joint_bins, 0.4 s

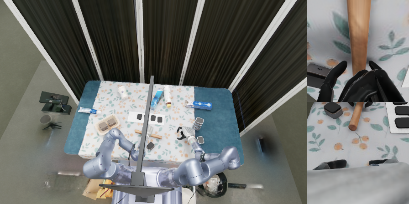R joints 24 -80 12 -95 -65 44 -7, 349 -205 46, -4 75 -66, 100 2 -4, 42, tips -13 91 124, -25 126 141, -30 80 93, -38 85 71, -52 85 59. L joints -72 -120 -15 -87 9 87 74, 347 25 15, -7 -30 -95, 98 -19 -1, 39, tips 22 90 120, 42 125 137, 34 78 80, 43 82 63, 56 84 49. Camera -140 -34 1329, 52 3 -86, 7 -100 1

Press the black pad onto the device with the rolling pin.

136 93 130 107 180 167 67 105 128 128 128 128 128 128 128 128 128 128 128 128 128 128 128 157 171 140 87 151 107 95 115 128 128 128 128 128 128 128 128 128 128 128 128 128 128 128
